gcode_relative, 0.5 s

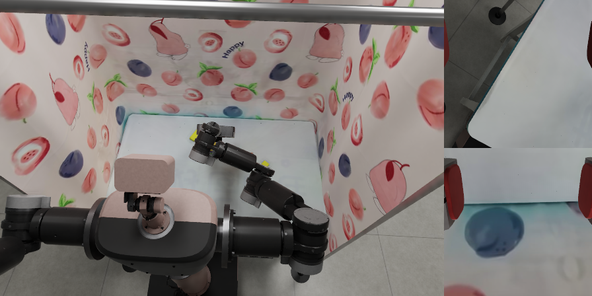R 552 -122 138, 55 -4 -84, 7 100 0, 87. L 262 479 362, 58 -5 -82, 46 -80 38, 106. Camera -209 -175 1231, 53 3 -85, 6 -100 0

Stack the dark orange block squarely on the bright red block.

T1 G91 G1 X-6.1 Y-50.4 Z-50.1 A0.4 B-3.7 C-3.9 S86.7
T2 G91 G1 X0.0 Y0.0 Z0.0 A0.0 B0.0 C0.0 S106.0
